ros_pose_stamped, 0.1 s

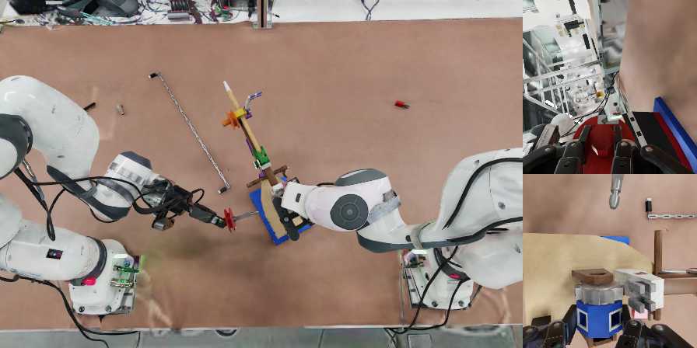R 160 -75 148, 33 21 -92, 82 43 39, 46. L 92 137 146, -45 -88 -14, 29 1 -96, 24. Camera -85 18 1042, 34 0 -94, -1 -100 -1
right_pose: {position: {x: 0.1599, y: -0.0746, z: 0.1476}, orientation: {x: 0.504, y: 0.841, z: 0.177, w: 0.090}}
right_gripper: {position: 0.0463}
left_pose: {position: {x: 0.0923, y: 0.1372, z: 0.1461}, orientation: {x: -0.268, y: -0.706, z: 0.651, w: 0.071}}
left_gripper: {position: 0.0243}

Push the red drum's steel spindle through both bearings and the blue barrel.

right_pose: {position: {x: 0.1599, y: -0.0755, z: 0.1437}, orientation: {x: 0.512, y: 0.837, z: 0.173, w: 0.088}}
right_gripper: {position: 0.0056}
left_pose: {position: {x: 0.0796, y: 0.1029, z: 0.1400}, orientation: {x: -0.191, y: -0.720, z: 0.662, w: 0.083}}
left_gripper: {position: 0.0000}
